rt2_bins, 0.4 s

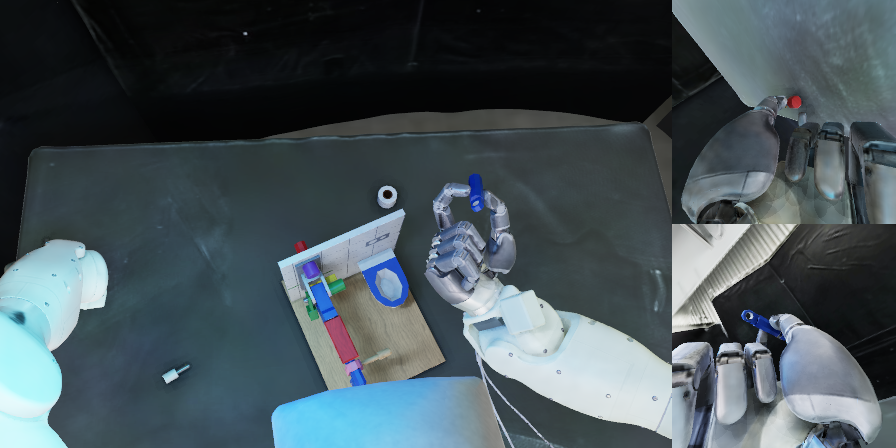R 453 -144 340, 58 -13 80, -23 -97 1, 14, tips -38 -85 195, -36 -104 194, -20 -77 98, -1 -80 91, 17 -86 81. L 490 533 27, 44 -2 -90, -41 88 -23, 31, tips -47 78 196, -45 117 196, -20 75 101, 1 78 94, 18 84 83. Camera 176 51 1037, 33 -2 -94, -6 -100 0

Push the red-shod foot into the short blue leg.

0 128 128 128 128 128 128 255 128 128 128 128 128 128 128 128 128 128 128 128 128 128 128 131 128 121 128 128 128 163 128 128 128 128 128 128 128 128 128 128 128 128 128 128 128
